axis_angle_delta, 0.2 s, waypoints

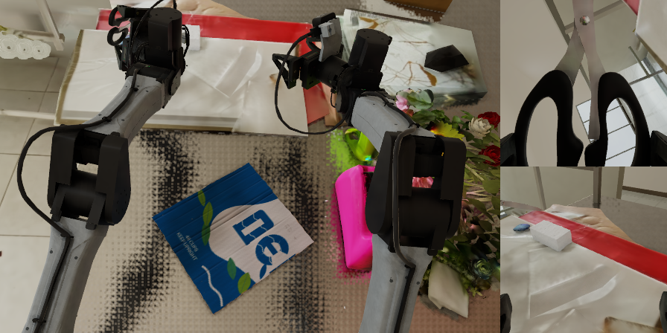R 645 -157 180, 76 61 -21, 63 -78 -1, 98. L 698 216 164, 74 66 -14, -36 20 -91, 85. Camera 10 -3 714, 53 -9 -84, -1 -100 9

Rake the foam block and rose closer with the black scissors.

right position: 0.0 0.0 0.0; rotation: 0.30 0.13 -0.95 0.3
left position: 0.0 0.0 0.4; rotation: -0.22 -0.58 -0.79 0.4; gripper: 4.3
